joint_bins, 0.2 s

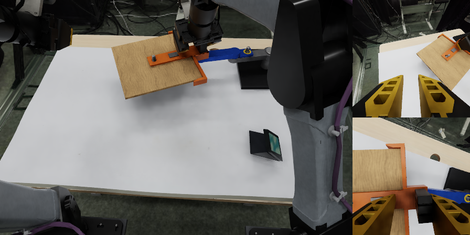R joints 28 124 112 -54 6 6, 465 -7 125, 41 10 -91, 34 -94 5, 56. L joints 21 76 67 -37 26 25, 363 287 227, 73 -20 -66, -26 -97 1, 23. Camera -85 -3 556, 58 6 -81, 6 -100 -3

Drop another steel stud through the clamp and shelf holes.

129 120 127 127 128 128 152 128 128 128 128 128 128 66
